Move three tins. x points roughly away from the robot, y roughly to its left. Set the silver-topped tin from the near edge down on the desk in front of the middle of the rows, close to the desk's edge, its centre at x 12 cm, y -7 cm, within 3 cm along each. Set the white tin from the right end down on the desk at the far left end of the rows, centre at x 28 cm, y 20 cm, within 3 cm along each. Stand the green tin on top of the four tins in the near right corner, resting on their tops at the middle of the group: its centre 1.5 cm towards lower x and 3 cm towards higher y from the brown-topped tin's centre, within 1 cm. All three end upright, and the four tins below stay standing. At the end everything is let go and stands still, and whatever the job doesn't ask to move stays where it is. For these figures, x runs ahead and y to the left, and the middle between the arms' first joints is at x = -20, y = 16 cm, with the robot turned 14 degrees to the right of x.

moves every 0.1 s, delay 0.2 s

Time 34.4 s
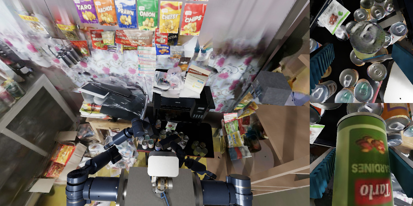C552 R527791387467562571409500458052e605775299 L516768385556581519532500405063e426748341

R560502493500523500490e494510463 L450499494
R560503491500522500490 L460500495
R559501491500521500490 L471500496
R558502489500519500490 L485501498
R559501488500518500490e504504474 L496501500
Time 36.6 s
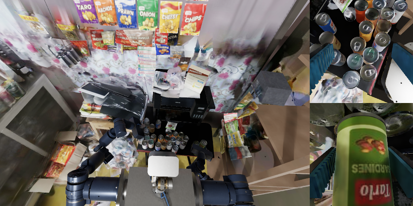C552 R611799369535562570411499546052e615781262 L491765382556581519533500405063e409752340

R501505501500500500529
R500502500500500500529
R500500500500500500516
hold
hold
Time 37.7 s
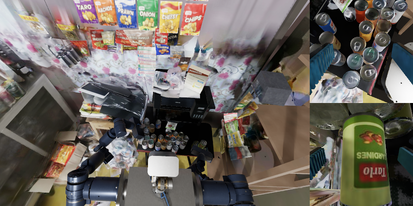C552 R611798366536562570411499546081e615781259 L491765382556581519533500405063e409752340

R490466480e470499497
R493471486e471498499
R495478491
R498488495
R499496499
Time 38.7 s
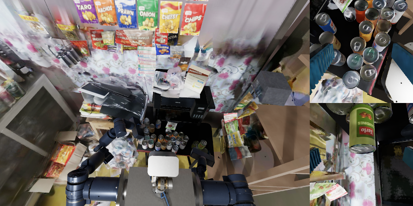C552 R604780354536562570411500546092e601780258 L491765382556581519533500405063e409752340

hold
hold
hold
hold
hold
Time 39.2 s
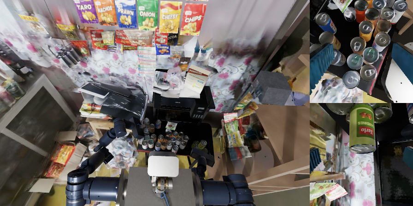C552 R604780354536562570411500546092e601780258 L491765382556581519533500405063e409752340

hold
hold
hold
hold
hold
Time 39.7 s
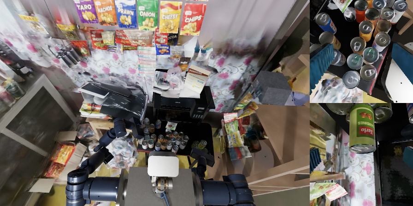C552 R604780354536562570411500546092e601780258 L491765382556581519533500405063e409752340

done
